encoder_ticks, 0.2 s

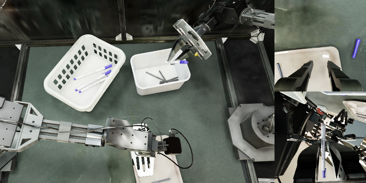R joints -65 12 23 65 90 21, 202 -158 206, -61 73 -32, -56 -68 -47, 8. L joints -8 41 -24 2 76 -11, -56 -39 51, 0 1 -100, 100 7 1, 26. Camera -154 -27 796, 40 -2 -92, -5 -100 1
1307,2189,2307,2792,3072,2292,8,1961,2515,1771,2066,2909,1928,26

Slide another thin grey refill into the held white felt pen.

1309,2197,2298,2795,3068,2069,0,1912,2578,1651,2064,2967,1845,26
